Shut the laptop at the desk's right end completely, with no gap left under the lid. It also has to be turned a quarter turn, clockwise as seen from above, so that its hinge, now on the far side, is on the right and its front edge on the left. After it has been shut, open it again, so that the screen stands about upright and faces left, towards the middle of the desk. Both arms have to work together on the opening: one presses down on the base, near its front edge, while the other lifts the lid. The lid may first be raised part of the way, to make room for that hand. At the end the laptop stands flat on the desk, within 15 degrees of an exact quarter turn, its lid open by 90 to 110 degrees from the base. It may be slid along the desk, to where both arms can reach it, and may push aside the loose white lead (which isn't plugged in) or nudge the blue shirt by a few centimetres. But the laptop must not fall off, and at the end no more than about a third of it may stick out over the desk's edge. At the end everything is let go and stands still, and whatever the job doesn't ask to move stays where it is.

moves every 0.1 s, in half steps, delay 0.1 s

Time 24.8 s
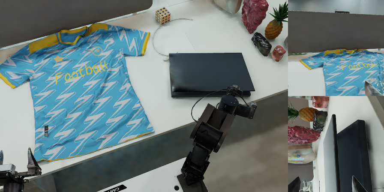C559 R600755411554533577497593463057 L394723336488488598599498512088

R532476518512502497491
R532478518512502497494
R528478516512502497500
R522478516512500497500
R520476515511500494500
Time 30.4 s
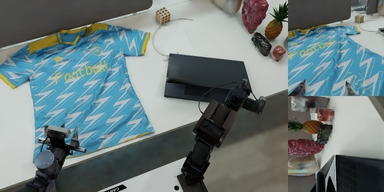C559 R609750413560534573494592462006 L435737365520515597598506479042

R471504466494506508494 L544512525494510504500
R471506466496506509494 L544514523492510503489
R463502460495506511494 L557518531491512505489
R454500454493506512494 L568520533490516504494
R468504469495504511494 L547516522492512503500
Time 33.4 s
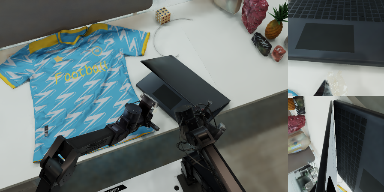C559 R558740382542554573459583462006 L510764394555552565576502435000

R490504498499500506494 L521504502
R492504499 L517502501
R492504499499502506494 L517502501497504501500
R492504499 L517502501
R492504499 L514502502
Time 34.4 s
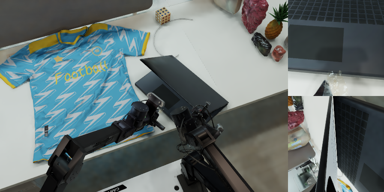C559 R555739382538554575457582463006 L516767396557554562574501432000

R500506500 L503496499
R500506500 L503496499
R503506499 L503496499
R503506499
R502506501
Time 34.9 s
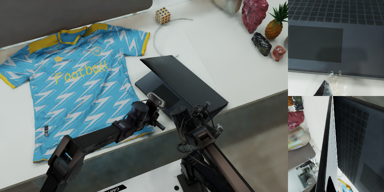C559 R555739382538554575456582463006 L516766396557554562573501432000

R502506501
R503506499
R501506498
R501506498
R503506499 L528504505498502499500
R503506499 L558510512
R503506499 L554518506
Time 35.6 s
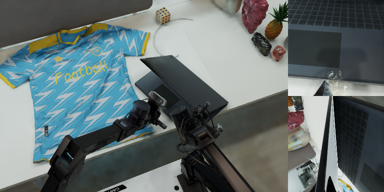C559 R555739382538554575456582464006 L520765397558553562573500431000

R503506499 L534538501
R503506499 L519542510497500503500
R503506499 L508548512
R503506499 L502548505
R503506499 L498530504
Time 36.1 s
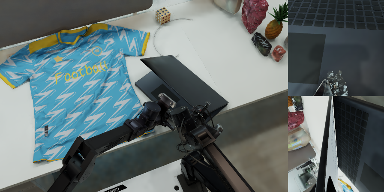C559 R555739382538554575456582464006 L528772398559554560571500430000

R503506499 L496526500
R512482512495500502514 L492526499
R524456525491500505508 L492524499
R527446529491498501505 L492524499496498505500
R530446532490496498512 L492526499496498505500
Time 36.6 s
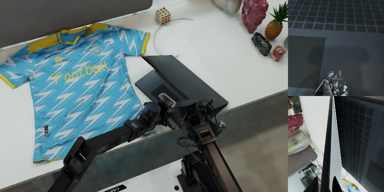C559 R557735385536558573449578464017 L529772399560552561571500430000

R531444535490494498513 L492524499496498505500
R530444537494494499507 L493524497496498505500
R531446539493492501510 L491522496496498505500
R536448543493492501509 L491522496496498505500
R534454538493492501500 L493520497496498505500
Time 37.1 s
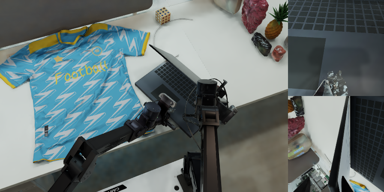C559 R565723393534564568444572460037 L529772399560552561571500430000

R536464539491492505500 L491522496496498505500
R543468542489492506500 L491522496496498505500
R542474540490492504500 L491520496496498505500
R544480540490492504500 L492520494495500507500
R547486542489492506500 L491522496495500507500
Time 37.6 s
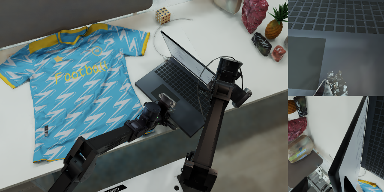C559 R576714403529570565439566456040 L529772399560551561572499430000

R546490539489492506500 L492522494495500507500
R545496537486492507500 L493520495496498505500
R545502537486492507500 L493518495496500505500
R544506534486492507500 L493516497496500505500
R525510517490494504500 L493516495496500505500
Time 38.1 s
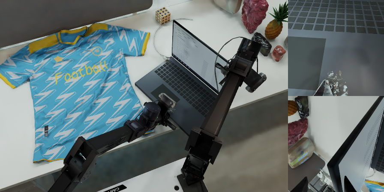C559 R588710415523575562435560453040 L529772399560551561572499430000

R518514510488494503500 L493518495496500505500
R520516509488494503500 L493518495496500505500
R522520509487494505500 L493516495496500505500
R516520504487494505500 L495518496496500505500
R511520500488494503500 L495518496496500505500
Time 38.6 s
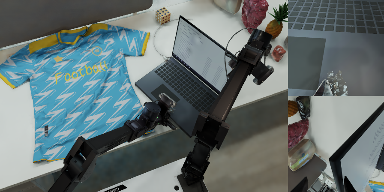C559 R594709421521577561434557451040 L529772399560551561572499430000

R508520497490494504500 L493516495
R508520497490496504500 L493516495
R508520497488496503500 L495516496
R508520497488496503500 L495516496
R505520493488494502500 L493518495
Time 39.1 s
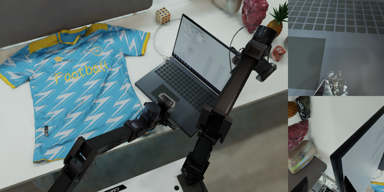C559 R597709424519578560433555450040 L529772399560551561572499430000

R500522489490494502500 L493518495
R497520486490494502500 L493516495
R497520486490496502500 L495516496
R498522484488496502500 L493518495
R498522484488496502500 L493516495
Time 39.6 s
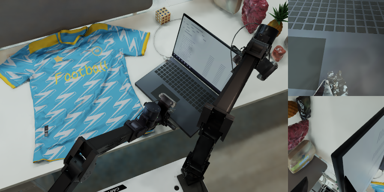C559 R598709425519578560433555450040 L529772399560551561572499430000

R498522484490498502500 L493518495
R498520484490500502500 L493518495496500505500
R497520486490500502500 L495516496
R497514488492500503500 L496516494496500505500
R494510493494500504500 L493518495
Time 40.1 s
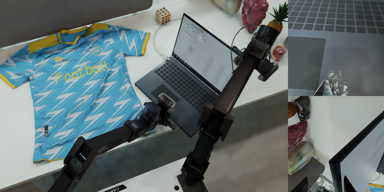C559 R598711423518579558434554447039 L529772399560551561572499430000

R493504497 L493518495
R496502498 L493516495
R498498499 L493516495
L493518495
L493518495
L493518495
R482476475 L489482491
R465454448 L485446485
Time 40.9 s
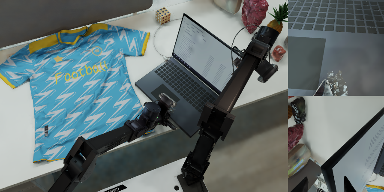C559 R598712422517581556433551446039 L529772399560552561572499430000

R455440433 L471424470
R455444431 L467400466
R473472456 L479394478511500489500
R488492482 L498394495516500483500
R498504499 L506410501516500483500
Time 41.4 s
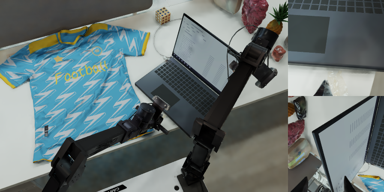C559 R589700410518580557433552447039 L519768390554563556572500431000

R502504501 L507418503515502485500
L511416505516502483500
L512416507516502483500
L512418507516502483500
L512418507516502483500
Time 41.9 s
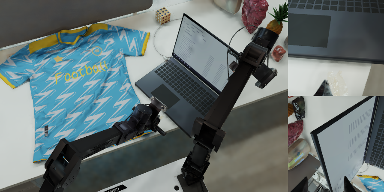C559 R589700410517581557433552447039 L516765387554563556572500431000

L514418508516502483500
L517422512516502483500
L521426513516502483500
L520430515516502483500
L520430515516502483500
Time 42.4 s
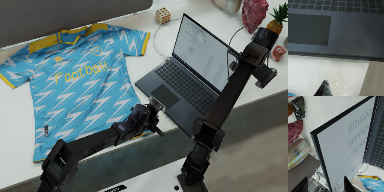C559 R589700410517581556434552446039 L515763386554563557572500431000

L522428516516502483500
L522426516516502483500
L519440512513502486500
L511468505508502492500
L506490501
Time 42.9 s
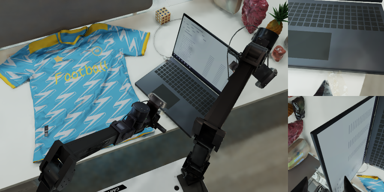C559 R589700410517581556434552446039 L517756388558556560572500431000

L504494500
L502496501
hold
hold
hold
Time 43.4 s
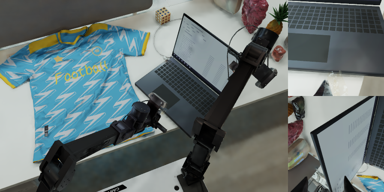C559 R589700410517581556434552446039 L518755388558555560572500430000

hold
hold
hold
hold
hold
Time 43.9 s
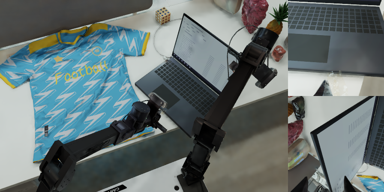C559 R589700410517581556434552446039 L518755388558555560572500430000

hold
hold
hold
hold
hold
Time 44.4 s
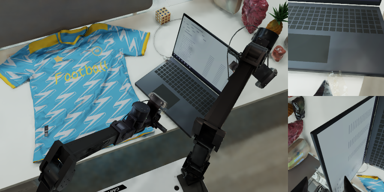C559 R589700410517581556434552446039 L518755388558555560572500430000

done
